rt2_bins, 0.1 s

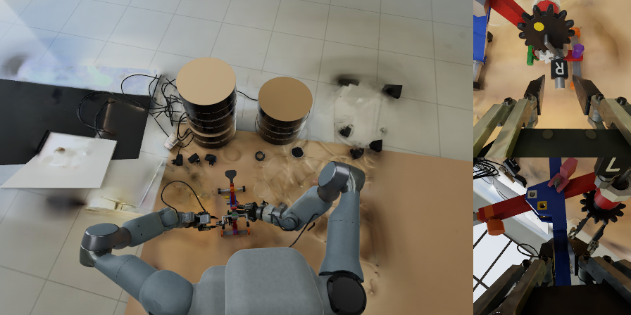R 358 50 223, 29 85 -44, -80 -4 -60, 18. L 317 147 110, 4 -70 -71, -100 -4 -2, 37. Camera 66 52 1517, 40 -2 -92, -5 -100 0

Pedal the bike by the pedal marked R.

0 128 128 128 128 128 128 255 128 128 128 128 128 128 159
